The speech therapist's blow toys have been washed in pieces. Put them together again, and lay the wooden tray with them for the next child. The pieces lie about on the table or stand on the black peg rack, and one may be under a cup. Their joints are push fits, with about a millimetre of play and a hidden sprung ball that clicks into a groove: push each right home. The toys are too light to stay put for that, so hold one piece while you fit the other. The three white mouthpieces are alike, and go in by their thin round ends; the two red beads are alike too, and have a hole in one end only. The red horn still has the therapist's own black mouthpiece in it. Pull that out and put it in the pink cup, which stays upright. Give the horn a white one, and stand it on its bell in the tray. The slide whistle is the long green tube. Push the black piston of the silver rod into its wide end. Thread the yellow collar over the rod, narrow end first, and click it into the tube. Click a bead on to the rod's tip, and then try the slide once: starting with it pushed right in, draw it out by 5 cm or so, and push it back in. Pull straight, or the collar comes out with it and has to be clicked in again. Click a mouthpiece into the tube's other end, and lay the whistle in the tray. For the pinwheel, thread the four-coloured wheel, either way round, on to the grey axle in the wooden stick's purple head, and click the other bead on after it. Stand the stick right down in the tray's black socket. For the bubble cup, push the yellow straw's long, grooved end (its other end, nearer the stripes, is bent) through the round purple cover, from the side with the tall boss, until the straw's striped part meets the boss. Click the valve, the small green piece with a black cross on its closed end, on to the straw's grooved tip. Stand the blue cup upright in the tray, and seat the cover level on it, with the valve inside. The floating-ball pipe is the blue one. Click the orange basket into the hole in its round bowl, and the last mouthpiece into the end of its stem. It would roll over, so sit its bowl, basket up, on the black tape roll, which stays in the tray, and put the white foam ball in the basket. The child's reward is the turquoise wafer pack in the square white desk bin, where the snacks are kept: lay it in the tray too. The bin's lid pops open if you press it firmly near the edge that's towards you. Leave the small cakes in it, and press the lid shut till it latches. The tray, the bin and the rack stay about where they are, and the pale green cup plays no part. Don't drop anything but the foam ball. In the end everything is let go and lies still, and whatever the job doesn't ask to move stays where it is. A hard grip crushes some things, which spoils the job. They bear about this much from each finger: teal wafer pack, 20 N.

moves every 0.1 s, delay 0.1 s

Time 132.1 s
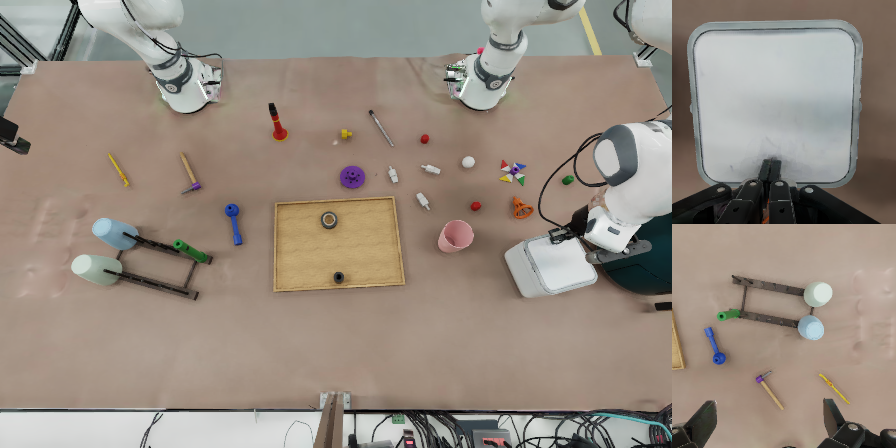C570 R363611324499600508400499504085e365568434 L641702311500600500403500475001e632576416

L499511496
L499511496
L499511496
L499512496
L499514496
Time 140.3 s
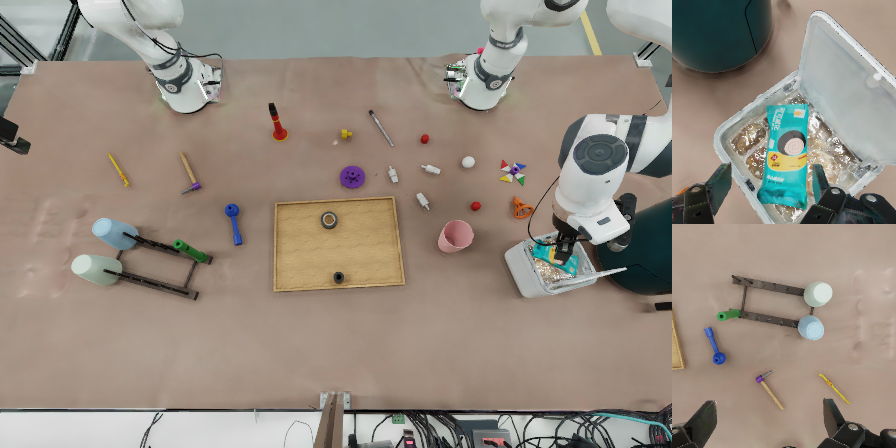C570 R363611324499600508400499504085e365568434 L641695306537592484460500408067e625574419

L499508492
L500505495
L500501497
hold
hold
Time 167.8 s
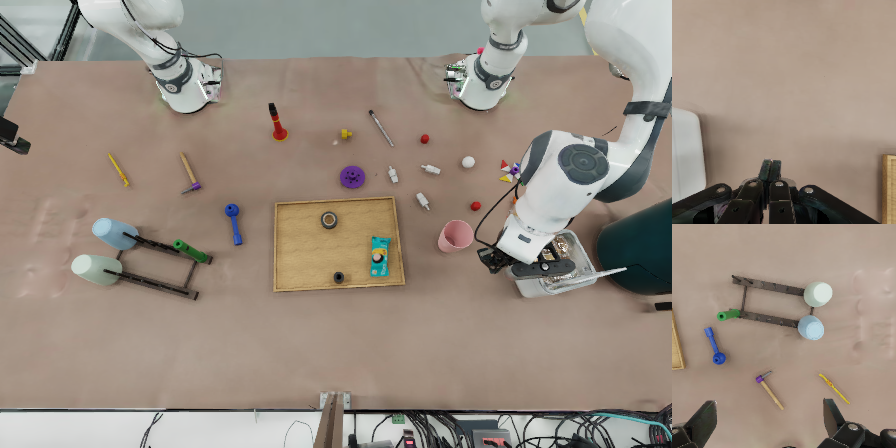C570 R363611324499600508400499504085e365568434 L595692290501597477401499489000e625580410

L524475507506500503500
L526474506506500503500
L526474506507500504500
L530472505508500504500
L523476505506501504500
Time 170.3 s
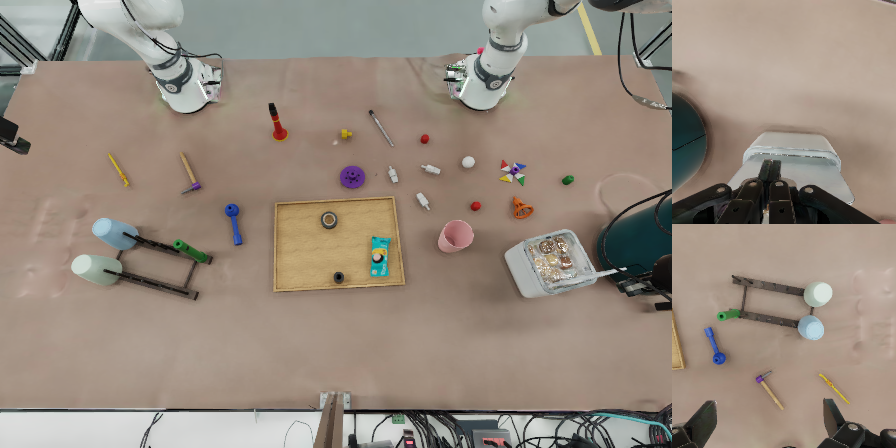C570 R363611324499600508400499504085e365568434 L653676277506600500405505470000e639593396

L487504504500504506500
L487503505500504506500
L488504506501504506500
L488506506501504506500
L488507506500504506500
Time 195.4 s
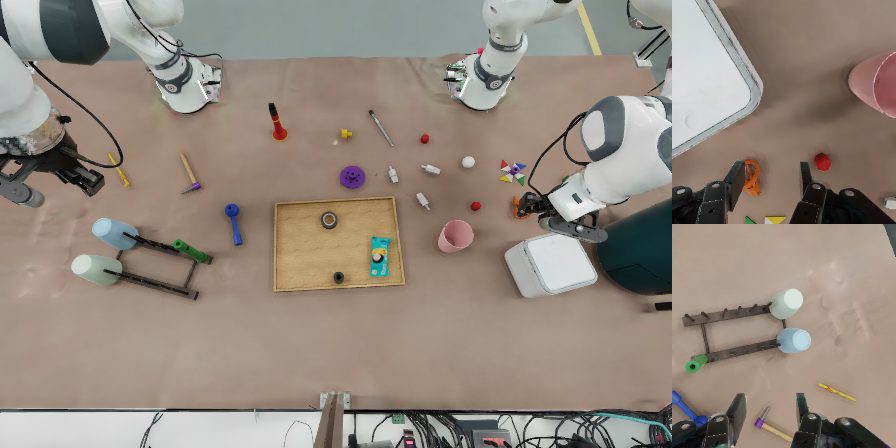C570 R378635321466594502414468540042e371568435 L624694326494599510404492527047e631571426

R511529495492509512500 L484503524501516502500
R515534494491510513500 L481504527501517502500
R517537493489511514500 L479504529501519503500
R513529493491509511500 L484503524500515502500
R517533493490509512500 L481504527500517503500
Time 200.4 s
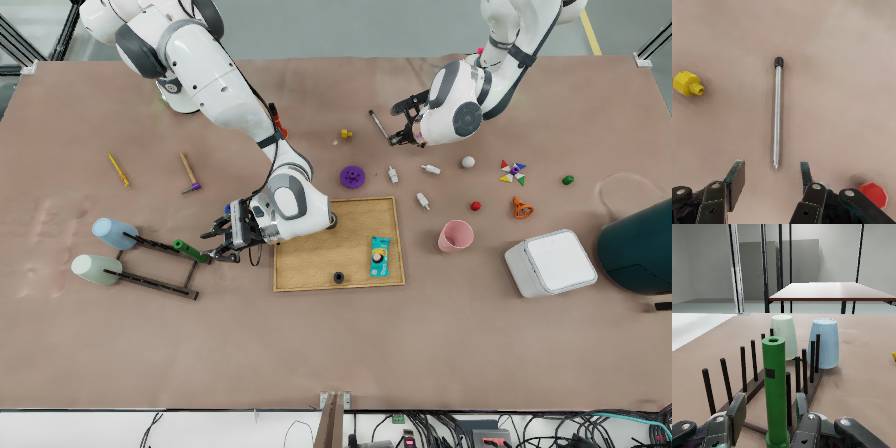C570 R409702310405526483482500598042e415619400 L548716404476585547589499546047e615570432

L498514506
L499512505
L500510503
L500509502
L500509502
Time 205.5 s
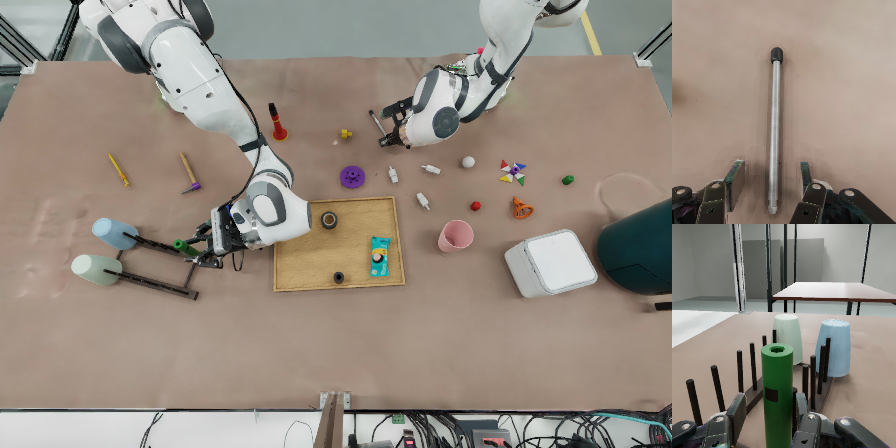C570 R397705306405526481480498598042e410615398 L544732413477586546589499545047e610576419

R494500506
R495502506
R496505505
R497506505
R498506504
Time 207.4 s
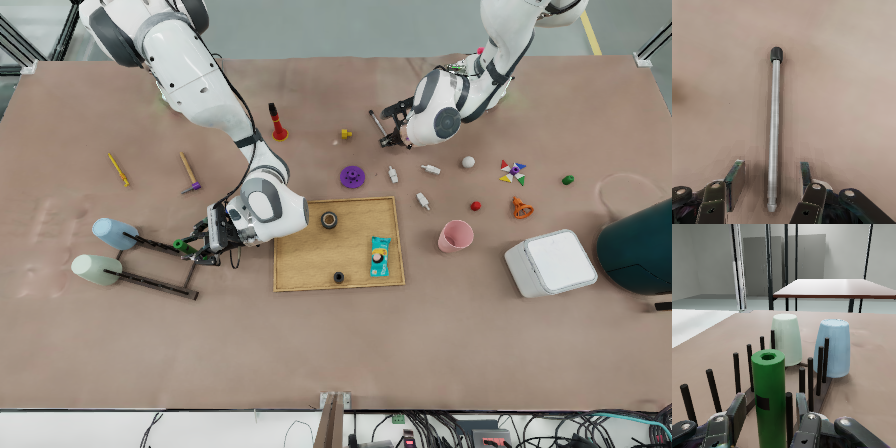C570 R396705308406527480479499598042e409612399 L544732412477585546589500546047e610576419

R500503502
R500502501
R500502500500500500460 L500500500500500500460
R500501500500500500460 L500500500500500500460
R500501500500500500460 L500500500500500500460
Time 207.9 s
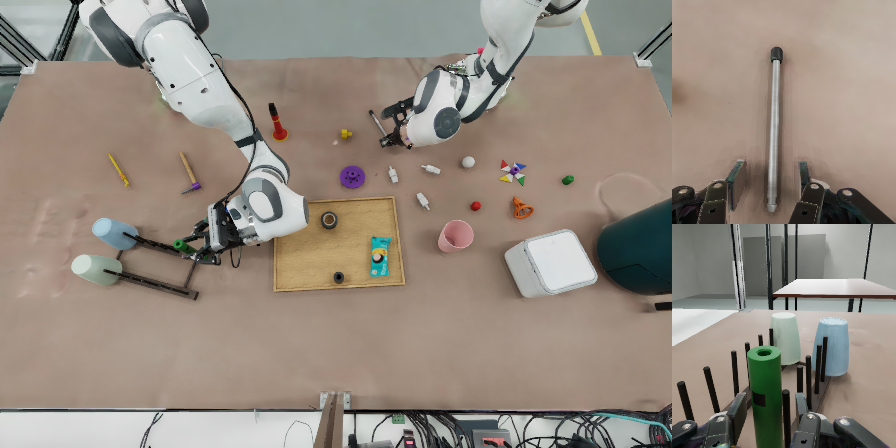C570 R396706308406527480479499598034e409612399 L544732412477585546589500546036e610576419

R500501500500500500473 L500500500500500500473
R500501500500500500476 L500500500500500500488
R500501500500500500476 L500500500500500500494
R500501500500500500476 L500500500500500500494
L500500500500500500494
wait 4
R500497500
R500494500
R500488500
R500481500
R500472500
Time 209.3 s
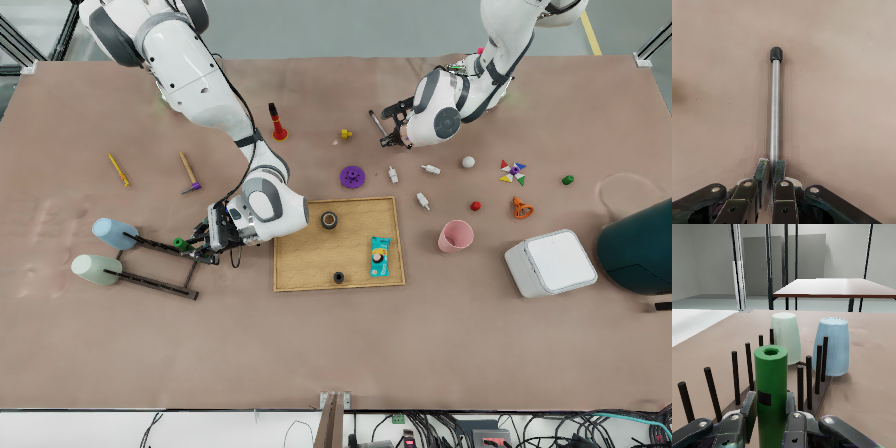C570 R396705308406527480479499598024e409611399 L544732412477585546589500546007e610576419

R499465501
R498460502
R498457503
R497456503
R497457503502500502490
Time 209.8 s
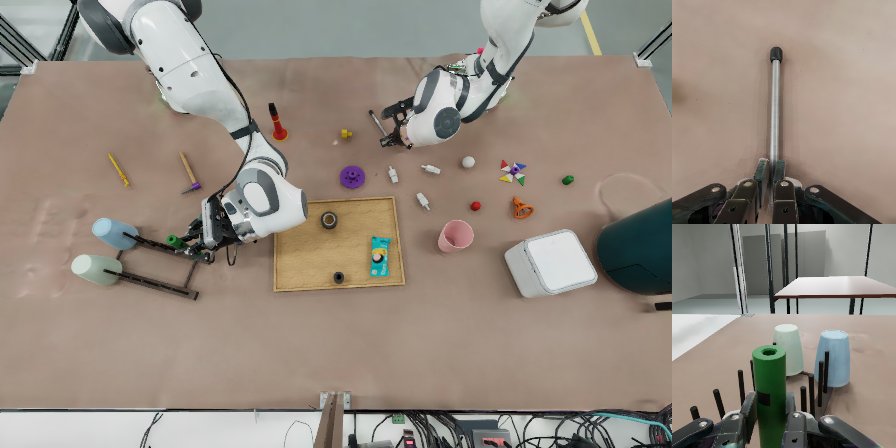C570 R396696307407529479479502598024e407606401 L544732412477585546589500546007e610576419

R498457504502500502490
R498458504503500502490
R499458505503500503490
R501458506503500503490
R509466513508498498490
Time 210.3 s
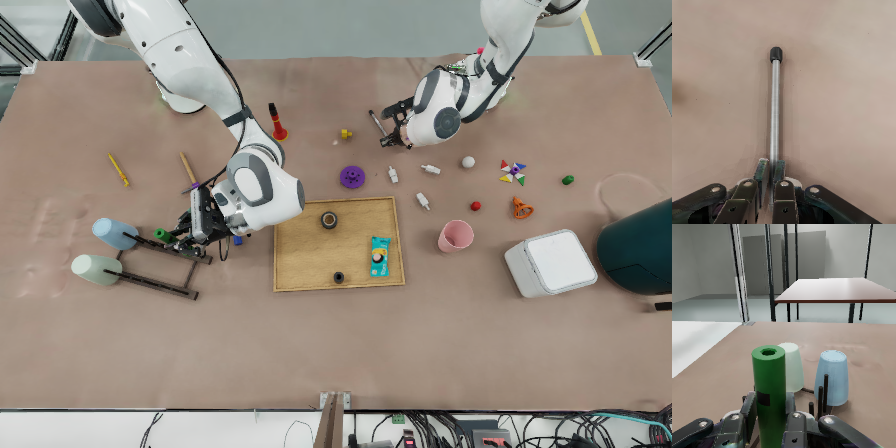C570 R396683307407529479479502598024e404599405 L544732412477585546589500546007e610576419

R517475521514497493490
R523485528519495489490
R525493532522494485490
R525498532523493483490
R523501531523493482490
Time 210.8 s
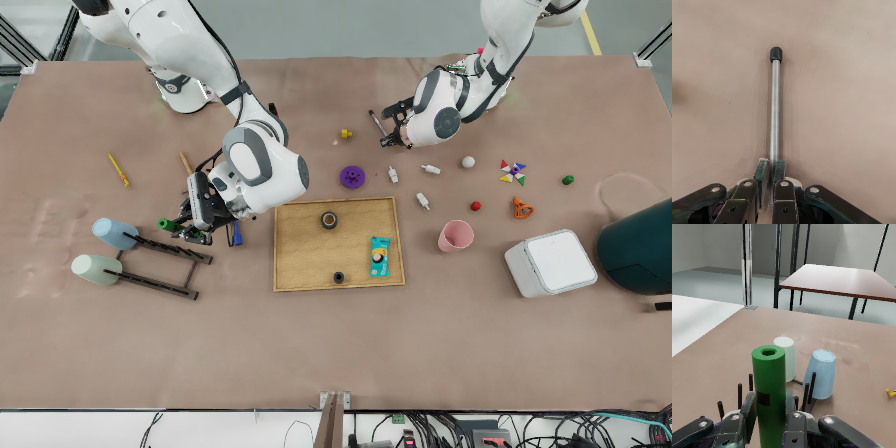C570 R404677314412544479471487595024e400590411 L544732412477585546589500546007e610576419

R523503531523492482490
R523504530523491482490
R524505530522489482490
R524505530521489481490
R524504531520488481490
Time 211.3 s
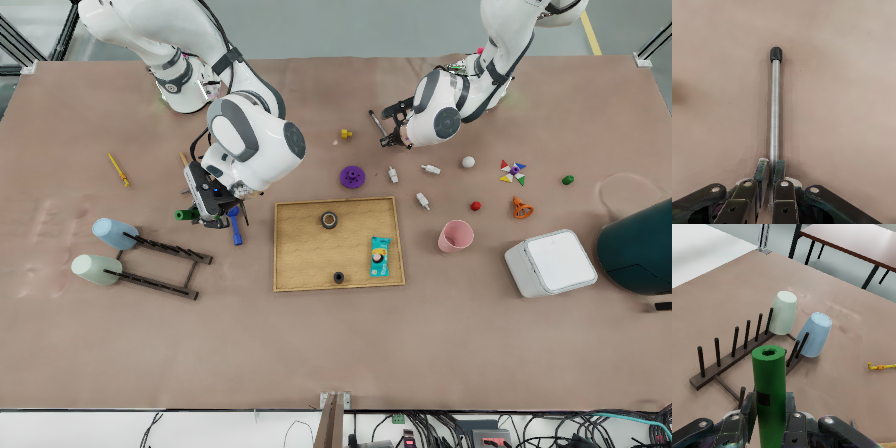C570 R413679322425564483457473586024e395583416 L544732412477585546589500546007e610576419

R524503531520487481490
R525502530519486481490
R525502530518485481490
R526502530517485481490
R526502530516485481490
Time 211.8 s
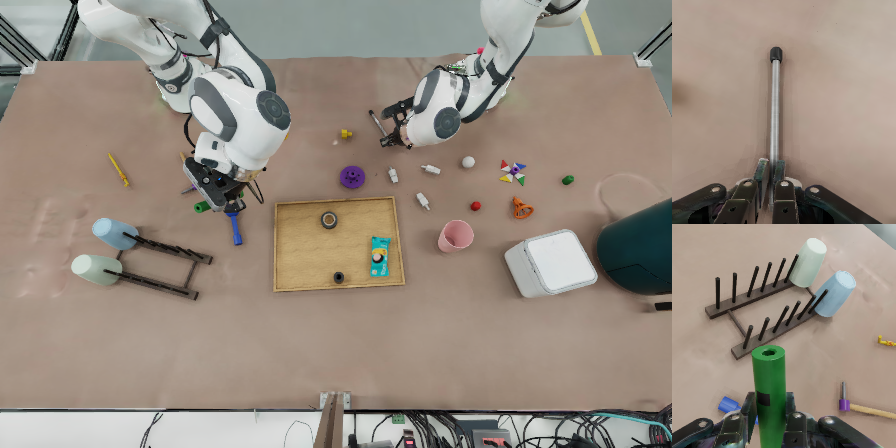C570 R423682332444582487437468571024e388577423 L544732412477585546589500546007e610576419

R526502530515484480490 L500490500
R526502529514483480490 L500479500
R524501527512484481490 L495468492498501502494
R522499525510485482490 L490457483496503503494
R519498521509487485490 L488455479495503503494
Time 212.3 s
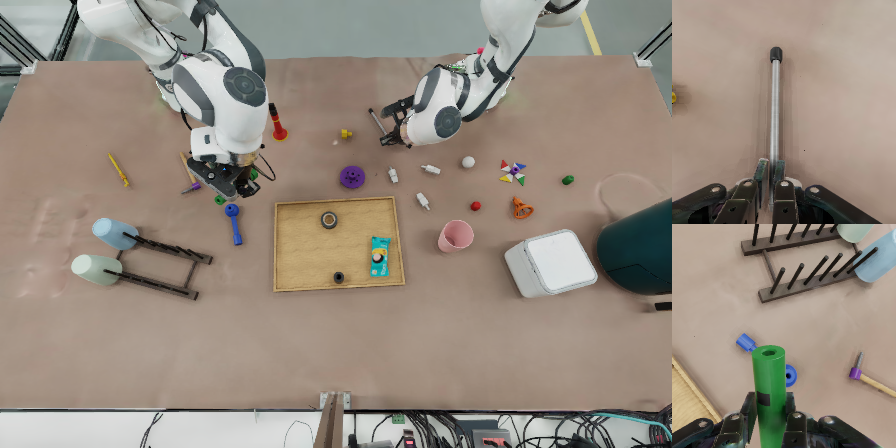C570 R433685342469595493417476550024e383572430 L543728412476585546589501545007e611575422

R518497520508488486490 L484456473494503504494
R518497518507488486490 L482460469493504505494
R519497518507488485490 L479464466493504505494
R515496513505491488490 L484473473495504504494
R514495513504491488490 L484475472496504503494
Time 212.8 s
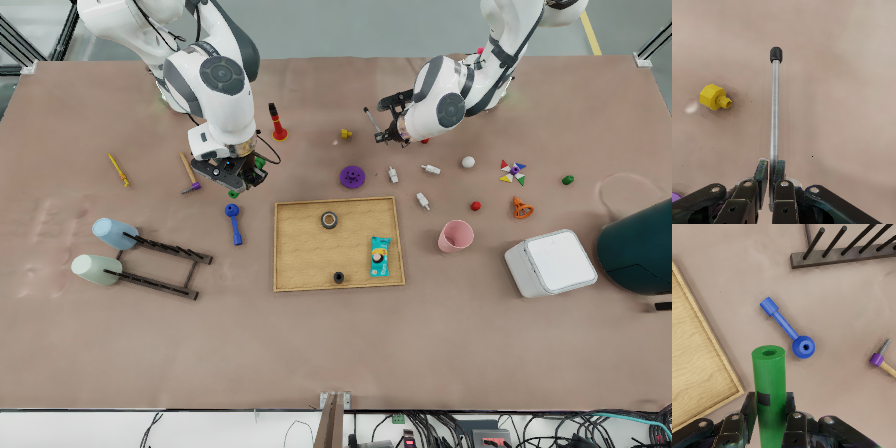C570 R439686348483598497409485538024e381570434 L536716403472587541590509542007e612571430

R517495514504490487490 L484475469495505503494
R519496516505489486490 L482472463494506503494
R515495513504491489490 L487477469495505502494
R515494512503491488490 L487477468495505502494
R517494513503490487490 L487477466494506502494
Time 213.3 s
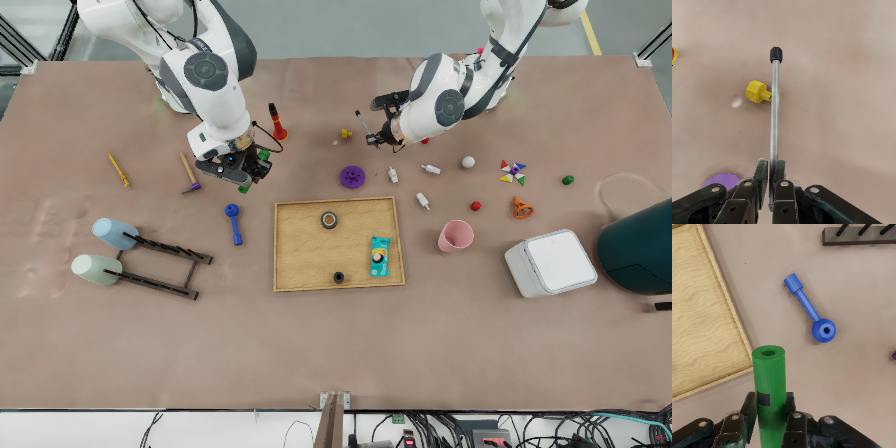C570 R443687353495600500404495527024e379568437 L528708393468587536591518538007e612571430

R520494515503489485490 L484475462493507502494
R515494511502491488490 L488480468495506501494
R516493511502491488490 L487480467495505501494
R517493512501490487490 L486481464494505501494
R521494514502489485490 L482479460493506502494
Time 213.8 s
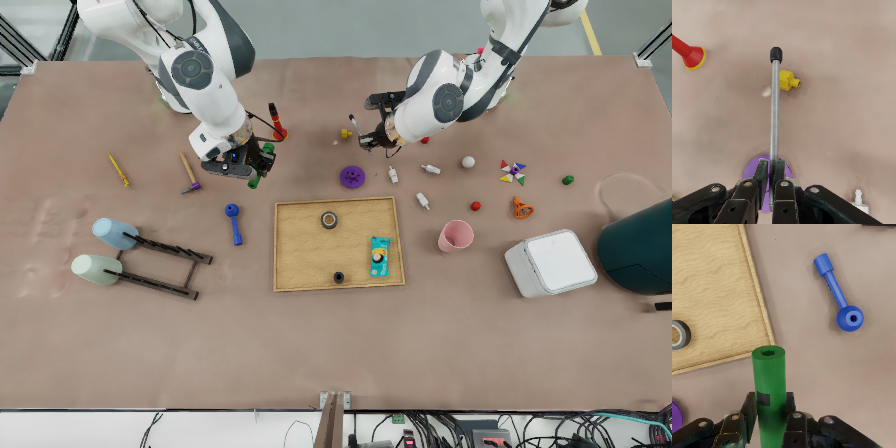C570 R448689357508600503402507516024e378568440 L522700384465588531591525532007e612571430

R516493511501491488490 L486485466495505501494
R516493511500491487490 L484485465496505502494
R518492511500491486490 L483485463496506502494
R521492513500489484490 L479483458494506502494
R517492510500492488490 L483487464496505501494
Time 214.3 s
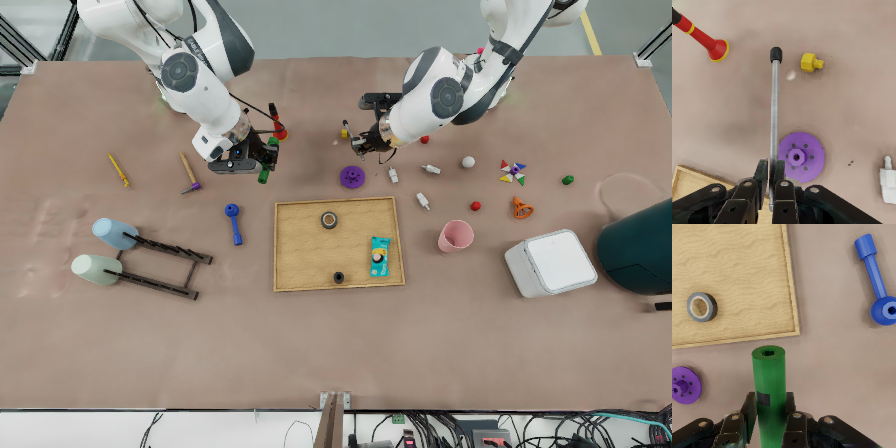C570 R453690362521597507402521505024e377567442 L515692373462589525591532526007e612571429

R518492511499491487490 L482486463496505501494
R521492512499491486490 L481486462495506501494
R524492514498489484490 L478483458494506501494
R520491511498492487490 L482487465495505501494
R521491511498492487490 L481486464495505501494
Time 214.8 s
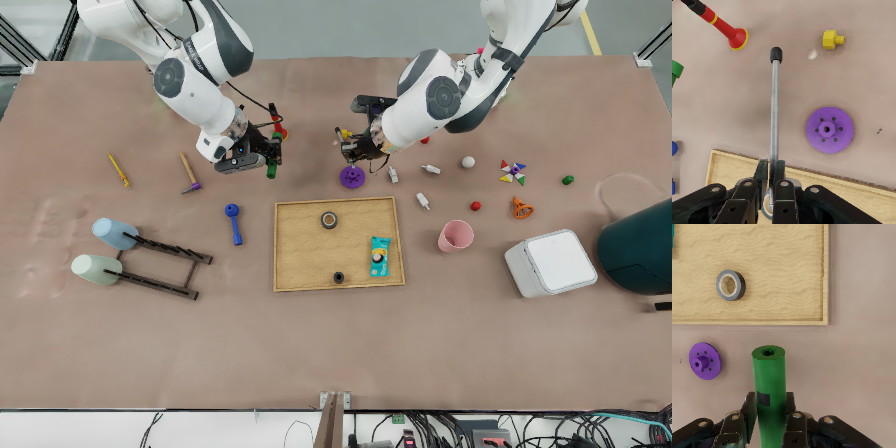C570 R457691367534594510406535494024e377567443 L508685363459589521591537519007e612573424

R523490512498491485490 L480486461494505501494
R526491514497490483490 L478483457493505501494
R521490511497492487490 L482487463494504500494
R521491511497492487490 L481487462494505500494
R524490512496492485490 L480486460494505500494
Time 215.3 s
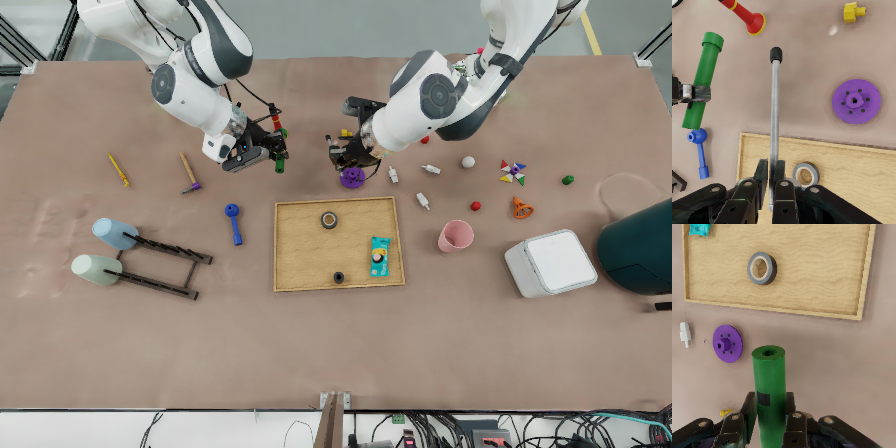C570 R462692372545588512413547485024e377567444 L501678353457589516590542511007e610576420

R527490514496491482490 L478483456493505500494
R522490510496493486490 L483488463495504500494
R524491511495492485490 L482489463494504500494
R527491513495491483490 L482490464494503500494
R528490512495492483490 L483492466494503499494
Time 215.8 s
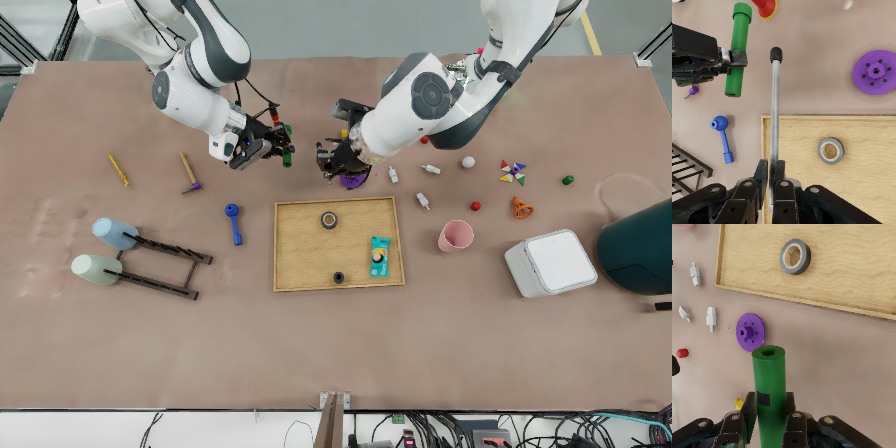C570 R467693376557581514423559475024e378567444 L494671343454588512589546504007e608580415

R528492514495491483490 L484495474496502499494e493518478
R529492513495491482490 L487499482497502498494e494516481
R530492513496492483490 L489502487
R526492508497494486490 L492503489
R525493506497495487490 L496504491499498497494
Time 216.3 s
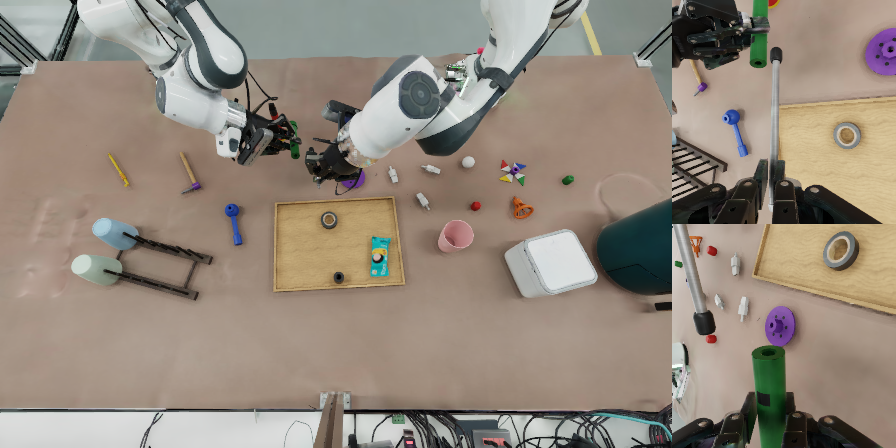C570 R471693382568572516436568464024e378567444 L488668340453588510588547498007e606582411

R525492504498495488490 L498504492499498497494
R525493504498495488490 L499505494499497497494
R525493503498496488490 L499506495499497497494
R522493501498497490490 L500506494499497497494
R520492499499498492490 L501507495499497497494
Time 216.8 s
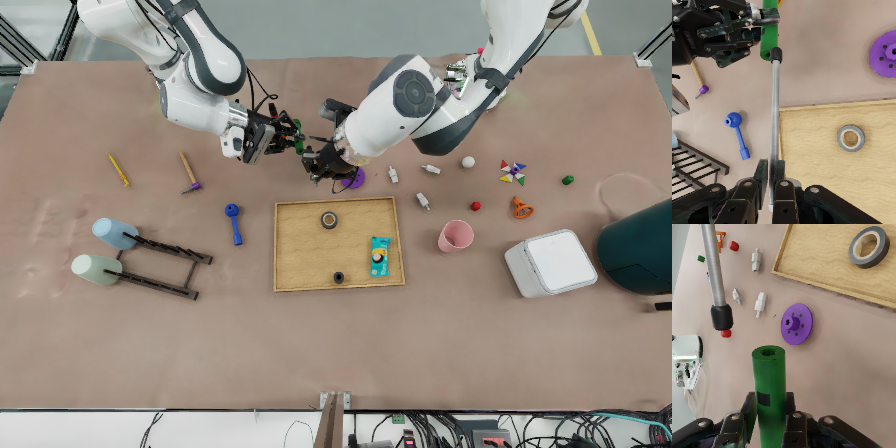C570 R474694385573566517444572459024e379567443 L487668341453588510588547497007e605583411

R518491497499499493490 L501508496499497497494
R518490497499499494490 L502508495499497498494
R518490496499500494490 L502507494499497498494
R518490496500500494490 L503506492499497498494
R518490496500500494490 L503505491499497498494
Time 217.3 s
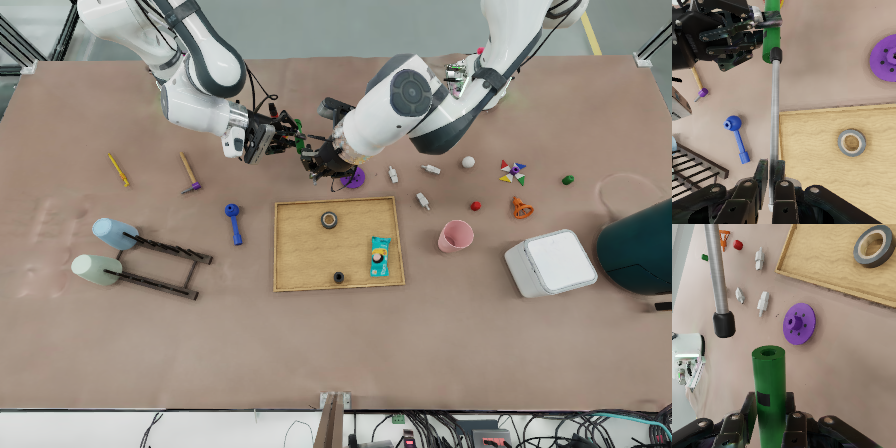C570 R475694386574565518446573458024e379567443 L486669342454588511588547497007e605583411

R518490496500500494490 L503504491498497498494
R518490496500500494490 L503504491498497498494
R518490496500499494490 L503504491498497498494
R517490496499499494490 L503504491499497498494
R517490496499499494490 L503504491499497498494
R517490496499500494490 L503504492499497498494
R517490496500500494490 L503504492499498498494
R517490496500500494490 L503504492498498498494
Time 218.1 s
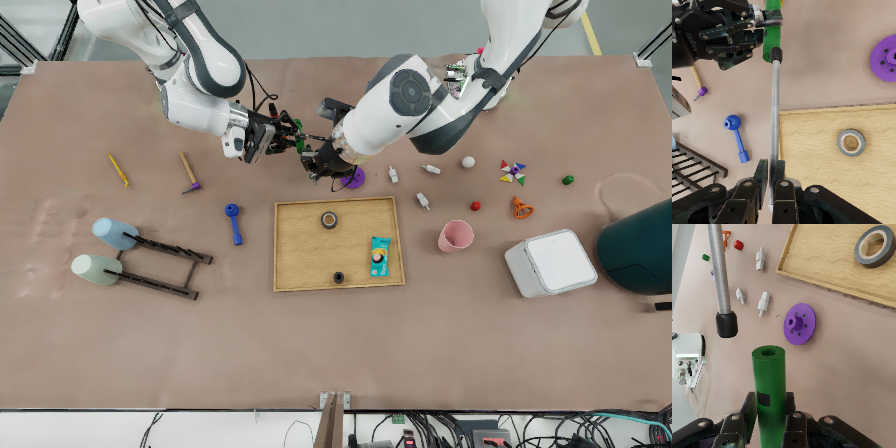C570 R475694386574565518446573458024e379567443 L486669342454588510589546498007e605583411

R517490496500500494490 L503504492499498498494
R517490496500500494490 L502504492499498498494
R517490496500500494490 L502504492499498498494
R517490496500500494490 L502504492499498498494
R517490496500500494490 L502504492
R515492496499499495490 L502504492
R512494495499499497490 L501503493
R508497495 L500501495
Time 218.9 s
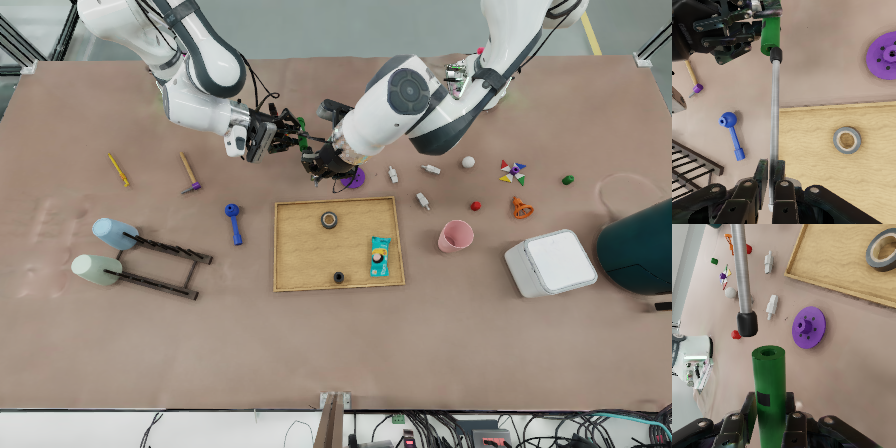C570 R477692386576563518448575458024e379567443 L487670341456589509589545498007e605583411

R505499495 L499499496
R504500495 L499498497
R503500495 L498498498
R503500496 L498498498
R503500497 L498498498
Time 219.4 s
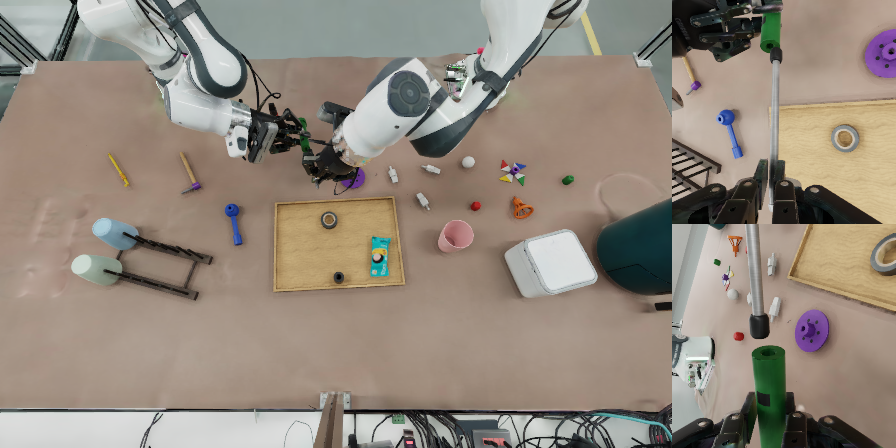C570 R478692385576562518449575457024e379567442 L488671341456589508590544499007e605583410

R502500498 L498498498
R502499498 L498498498
L498498499
L499498499
hold
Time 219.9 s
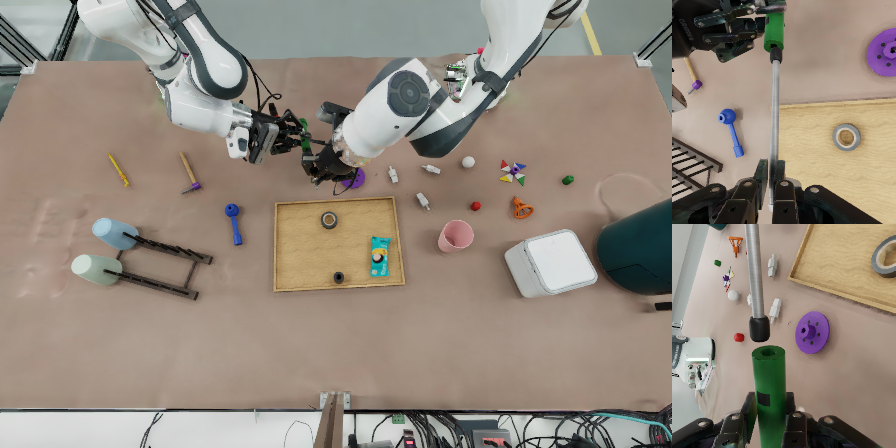C570 R479692385577562518449575457024e380568441 L487670340455589508589545499007e605584410

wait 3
L502501502500498501494
L504501504499496501494
L505501505499495502494
L508503508499494502494
L509503510499495502494
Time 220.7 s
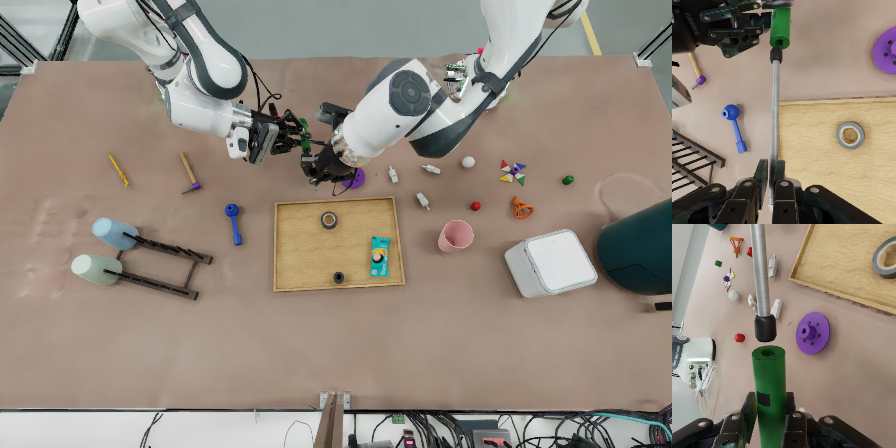C570 R479691385577562518450575457024e380568441 L486670339454588506589546501007e605584410

L510502511499497501494
L510499512
L510497512
L510496511
L511496510
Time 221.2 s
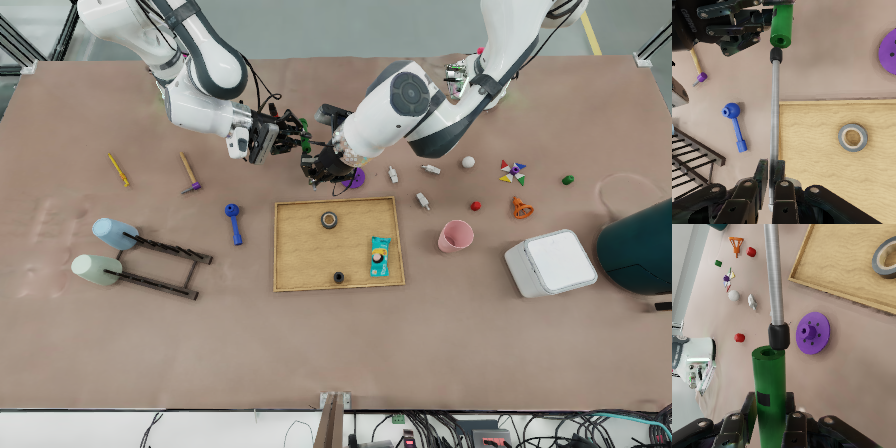C570 R479691385577562518450575457024e380568441 L486672340452588505588548503007e606583410

L511496510
L511496509
L511496509
L511496509
L511496509
L511496509
L511496509
L510497508
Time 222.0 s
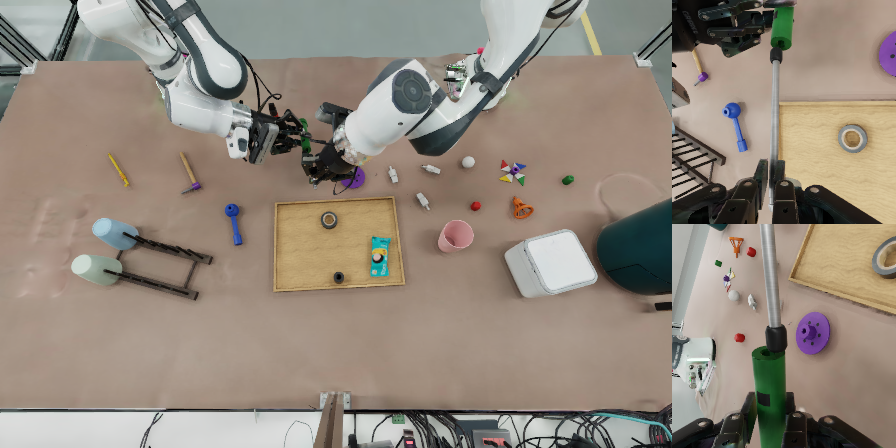C570 R479691385577562518450575457024e380568441 L486672341452588505588548504007e606582411

L507499506
L504500503
hold
L498503499
L497503498
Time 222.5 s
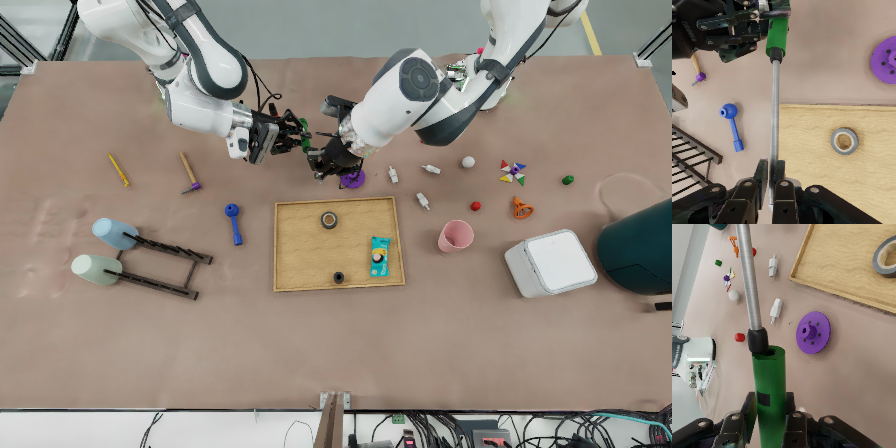C570 R479691385577562518450575457024e380568441 L489670343453588503588547505007e608580415

L496503498
L496503498
L496502498
L495502499
L495502499
L495502499
L495502499
L495502499
L495502499
L495502499
L495502499
L495502499
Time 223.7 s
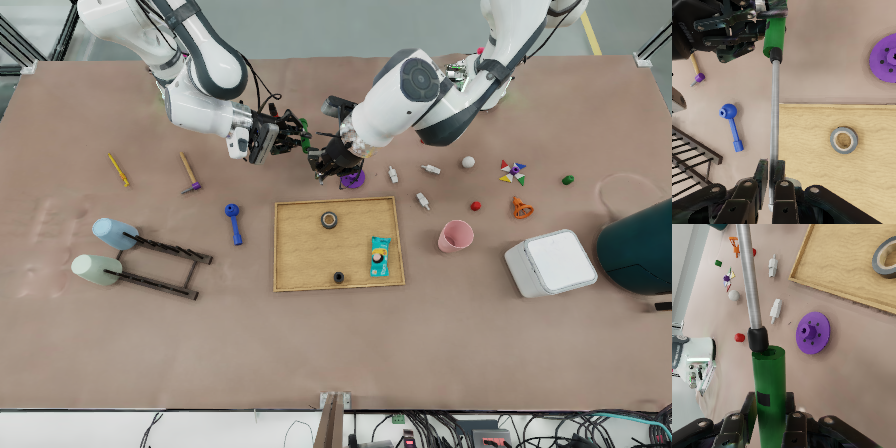C570 R479691385577562518450575457024e380568441 L490670343453588503588547504007e608579415

L495502499
L495502499
L495502499
L496501499
L497500500
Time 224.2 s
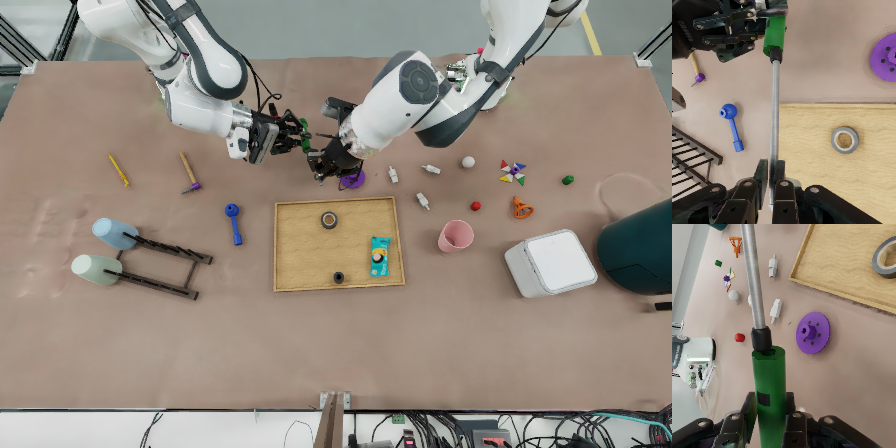C570 R479691385577562518450575457024e380568441 L489671343453588504588547504007e607580414

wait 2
L500499501
L501499501
L501499501
L501499501
L501499501
L501499501
L501499501
L501499501
L502499502
L503499502
L503499502
L504499502
L504499502
L504498502
L504499502
L504499502
L504499502
L504499502
L504499502
L504499502
L504499502
L504499502
L504498502
L504498502
L503498502
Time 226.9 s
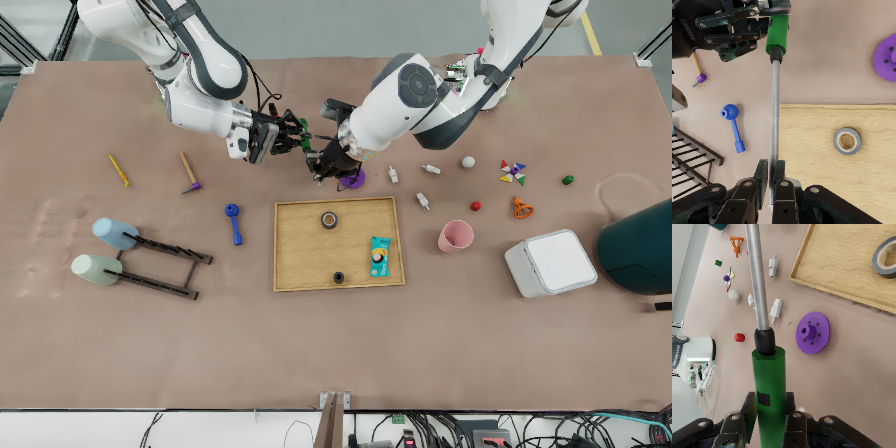C570 R479691385577562518450575457024e380568441 L488671342452588504588548504007e607581414

L503498502
L502499502
L502499502
L502499502
L502499502
L502499502
L502499502
L502499502
L502500502
L502500501
L502501501
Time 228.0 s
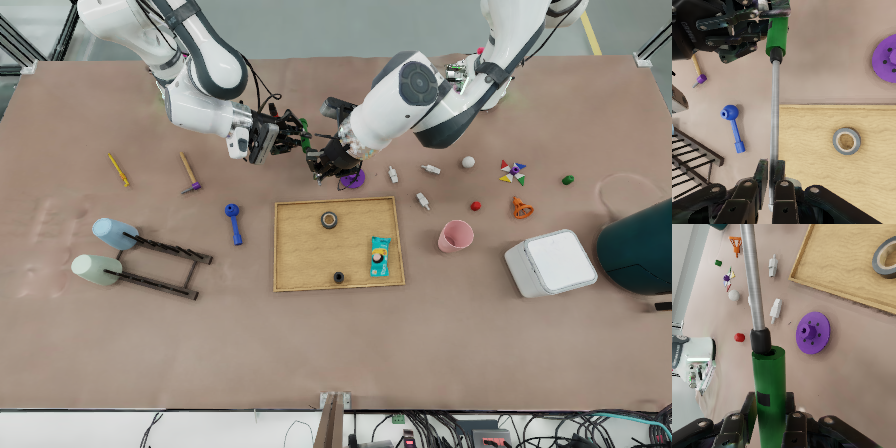C570 R479691385577562518450575457024e380568441 L489671343452588504588548504007e607580414

hold
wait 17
L499501502
L498501503
L498503506
L497504508
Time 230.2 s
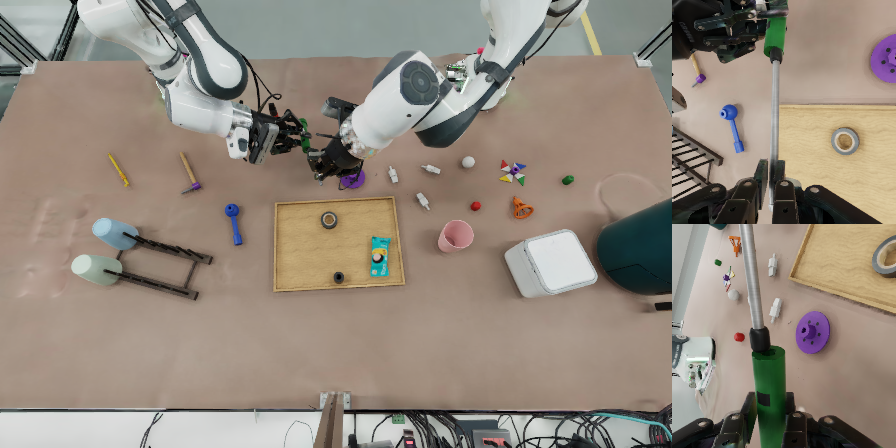C570 R479692385577562518449575457024e380568441 L489671343452588504588548504007e607580415

L497503508
R501498499 L497504510
R502498498 L497504512
R502497497 L496505513
R502497496 L496506514
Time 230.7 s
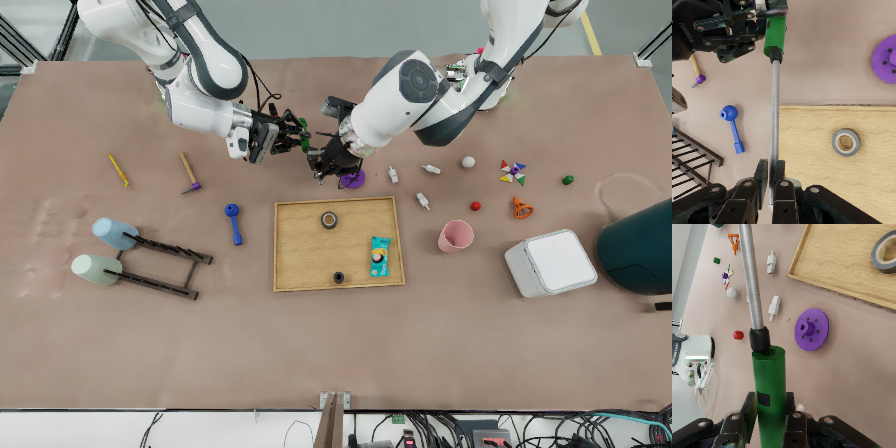C570 R479692386576562518449575457024e380568441 L489672344452588503588548503007e607580415

R502496495 L495506516
R503495494 L495507516
R503495494 L494507518
R503494493 L494508520
R504493492 L493508520503500499494
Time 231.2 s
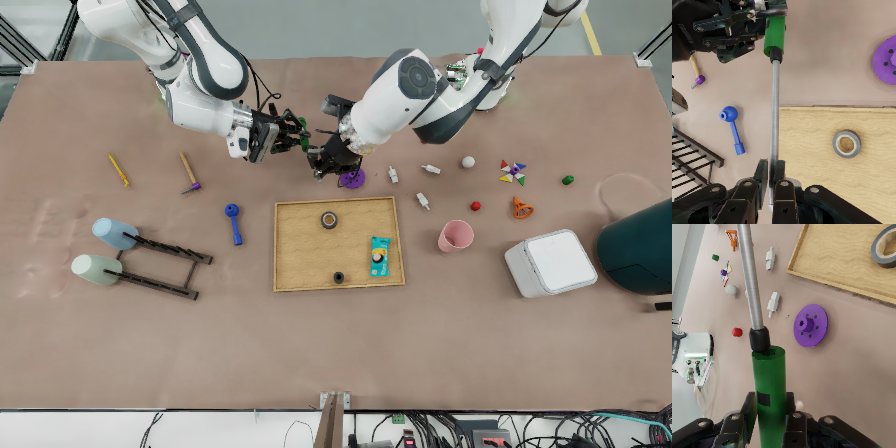C570 R478693387576562519449575458024e380568441 L489672345452588502588548503007e608579416

R504493491 L493509522503500499494
R504492489 L492509523503500499494
R504491488 L492509524503500499494
R505491488499502498490 L491510525504500499494
R506490487499502498490 L491511527504500499494
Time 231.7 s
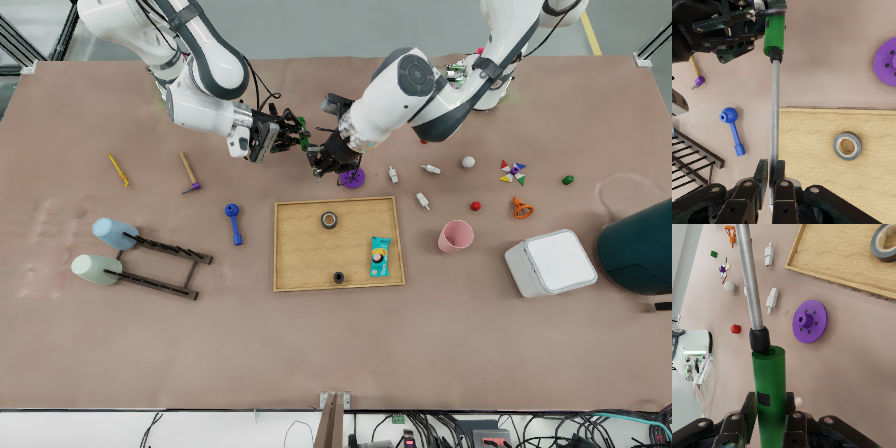C570 R478694388575563520449575457024e380568441 L488673346452587501587548502007e608579416

R506489486499502498490 L491511528504500499494
R506489485499502497490 L490511529504500499494
R507488484499503497490 L489512531504500498494
R507487483498503497490 L489512532505500498494
R508486482498503497490 L500500500500500500494
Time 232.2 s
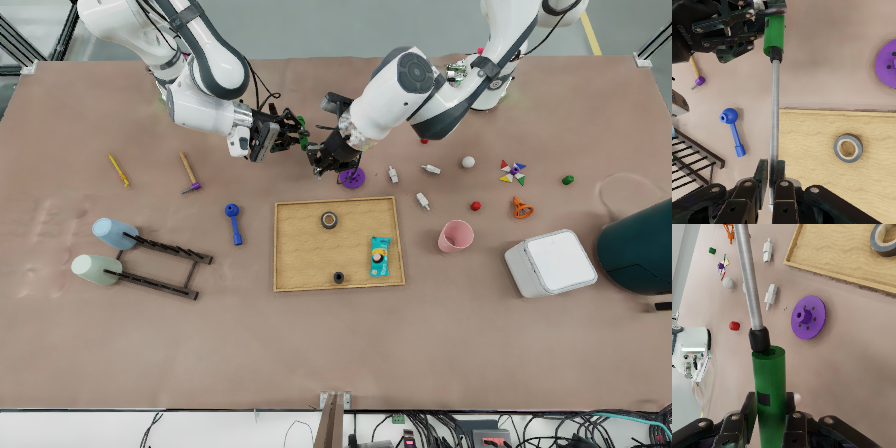C570 R477695389575563521449574457024e380568441 L488674348451587500587549502007e608578417

R508485481498503497490 L500500500
R508485481498503497490
R507487484499503497490 L499501503
R506489486499503497490 L497502506
R506489487499503497490 L497503506
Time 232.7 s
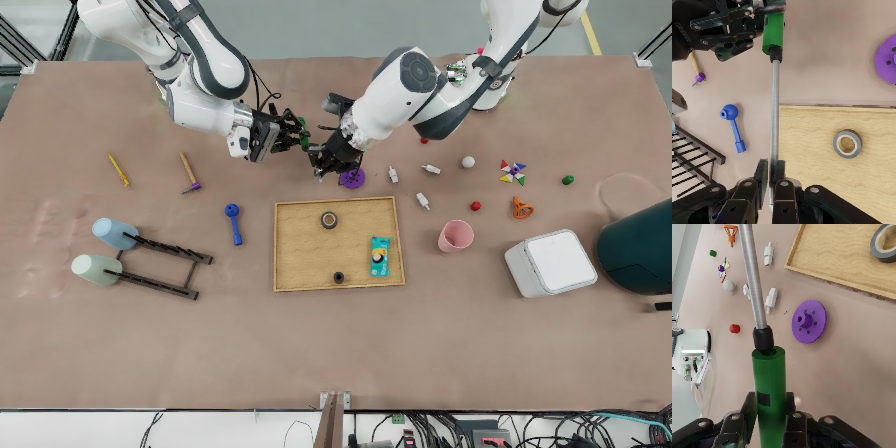C570 R478694388575563520449574457024e380568441 L489673346451587499587549502007e608578417

R506489487499503497490 L497499502
R506489487499503497490 L497496498501502498494
R506489487499503497490 L497493494501502498494
R506490488500502497490 L497490491501503497494
R505491489500502497490 L497489488501503497494
R503493492500502498490 L496488486501503497494
R501496495 L494491489501503497494
R500498497 L493495491500502497494
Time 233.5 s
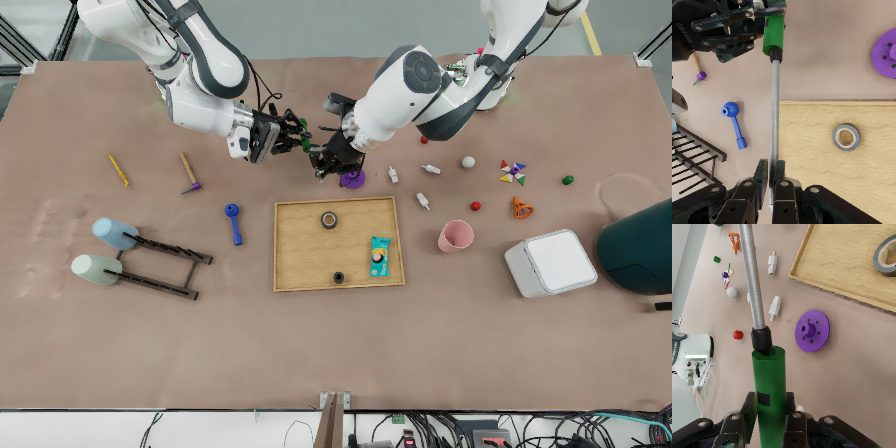C570 R479692385576563518449574456024e380568441 L490670344451587500587549501007e608578417

L493498492
L493500493
L494501493
L494501493
L494501493
L494501493
L494501493
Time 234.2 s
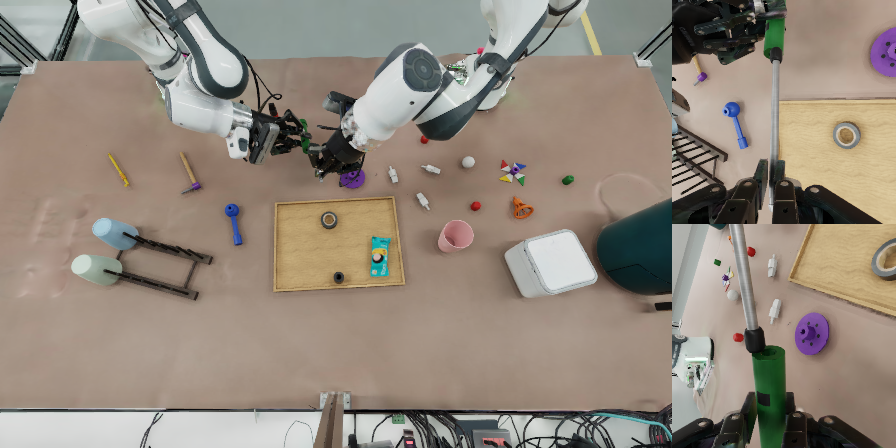C570 R479691384576562517449574457024e380568441 L490669343452588500588548500007e608578417

R500501502 L493502494
R500501503 L494502494
R500501503 L496502493
R501500504 L498500492
R501500504 L498500492
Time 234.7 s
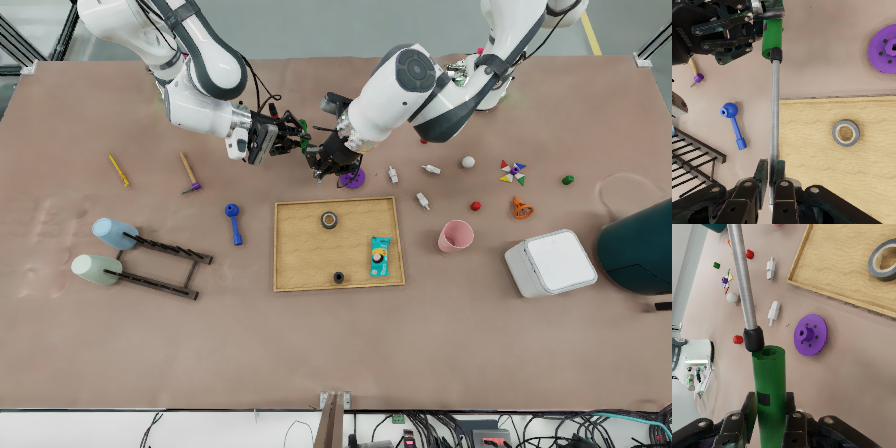C570 R479691384577562517449575458024e380568441 L489669343454589501589546499007e607579416

R502500505 L499499493
R502500505 L499499493
R502500505 L499499494
R502500505 L499499494
R502500505 L499499494
R502500505 L499499494
R501501505 L499499493
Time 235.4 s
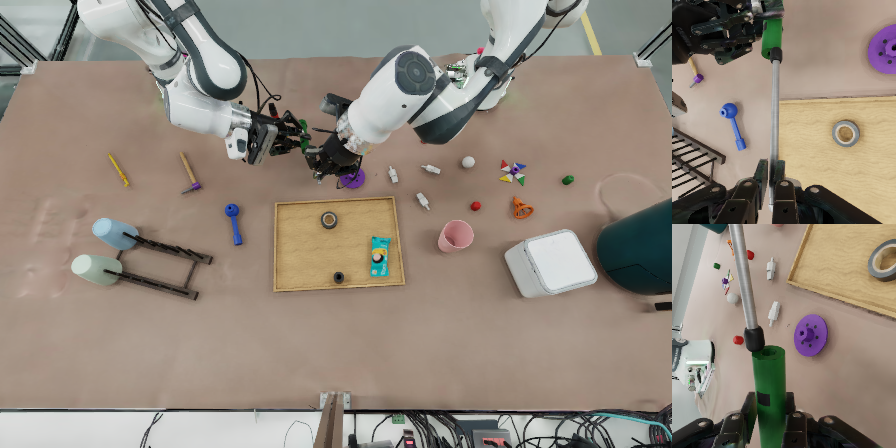C570 R479691384577562517449575458024e380568441 L489669342454589501589546499007e607579415

R501501504 L499498493
R501501504 L498497494
R501501504 L499497494
R501501504 L499496494
R501501504 L499496494
R501501503 L499496494
R500501503 L499496494
R500501502 L499496494
R500501502 L499496494
